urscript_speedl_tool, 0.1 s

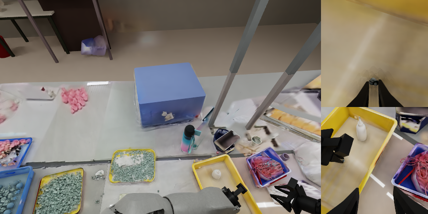R 501 794 165, -47 71 52, 73 -1 68, 44. L 338 965 166, 30 94 19, 53 0 -85, 12. Base. Camera 995, -1 76 64, 100 2 0

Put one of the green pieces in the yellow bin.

speedl(in_tool([0.013, 0.013, 0.001, -0.07, 0.06, 0.05]), a=5) # right
rq_move(128) # right
speedl(in_tool([0.084, -0.010, -0.078, -0.01, 0.07, -0.06]), a=5) # left
rq_move(196) # left
set_base([0.000, 0.000, 0.00])
